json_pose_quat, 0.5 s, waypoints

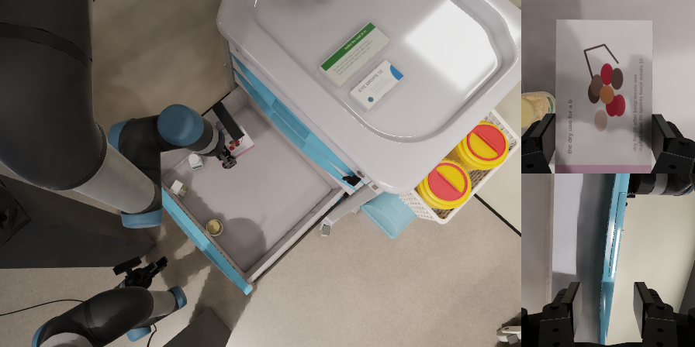R 118 21 -433, 75 -12 65, -64 11 76, 36. L 481 85 -181, 24 -4 -97, -16 -99 0, 59. Camera 350 -197 755, 16 17 -97, 73 -68 0
{"right": {"position": [0.118, 0.021, -0.433], "rotation": [0.694, 0.317, 0.271, 0.587], "gripper": 0.036}, "left": {"position": [0.481, 0.085, -0.181], "rotation": [0.011, 0.989, -0.080, 0.123], "gripper": 0.059}}

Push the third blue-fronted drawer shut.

{"right": {"position": [0.202, 0.018, -0.379], "rotation": [0.688, 0.287, 0.255, 0.616]}, "left": {"position": [0.502, 0.071, -0.020], "rotation": [0.002, 0.991, -0.034, 0.126], "gripper": 0.019}}
